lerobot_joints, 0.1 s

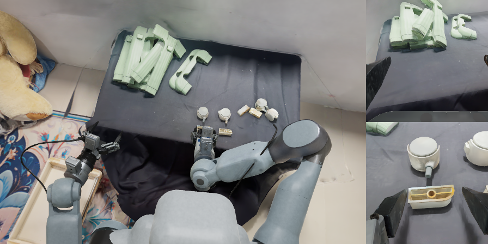R joints -140 -72 80 121 124 38 75, 505 -36 33, 82 0 -57, -1 -100 -1, 67. L joints 97 -63 -73 -135 -39 36 27, 421 328 161, 94 -26 -24, -27 -96 -1, 101. Camera -5 26 1168, 42 3 -91, 10 -100 2
{"right_j1.pos": -139.9, "right_j2.pos": -72.4, "right_j3.pos": 79.8, "right_j4.pos": 121.2, "right_j5.pos": 124.2, "right_j6.pos": 37.7, "right_j7.pos": 75.0, "right_grip.pos": 66, "left_j1.pos": 97.1, "left_j2.pos": -63.0, "left_j3.pos": -73.3, "left_j4.pos": -135.2, "left_j5.pos": -38.5, "left_j6.pos": 35.7, "left_j7.pos": 26.8, "left_grip.pos": 100}

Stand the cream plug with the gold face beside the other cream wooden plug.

{"right_j1.pos": -135.4, "right_j2.pos": -68.7, "right_j3.pos": 82.1, "right_j4.pos": 125.1, "right_j5.pos": 127.5, "right_j6.pos": 32.8, "right_j7.pos": 73.6, "right_grip.pos": 67, "left_j1.pos": 97.1, "left_j2.pos": -63.0, "left_j3.pos": -73.3, "left_j4.pos": -135.2, "left_j5.pos": -38.5, "left_j6.pos": 35.7, "left_j7.pos": 26.8, "left_grip.pos": 100}
